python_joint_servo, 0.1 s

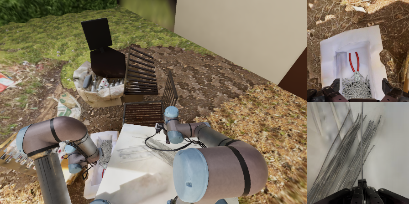R joints 92 -86 128 -132 -90 104, 417 -98 65, 0 0 -100, 98 -19 0, 3. L joints 112 -35 120 -173 -97 27, 405 524 -245, 3 -13 -99, 7 99 -12, 88. Camera -106 20 974, 71 -2 -71, -4 -100 -1
right.servo_j([1.612, -1.499, 2.229, -2.307, -1.563, 1.817])
right.gripper.move(0.003)
left.servo_j([1.960, -0.615, 2.088, -3.022, -1.694, 0.472])
left.gripper.move(0.088)

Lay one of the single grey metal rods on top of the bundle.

right.servo_j([1.474, -1.738, 2.463, -2.304, -1.565, 2.062])
right.gripper.move(0.000)
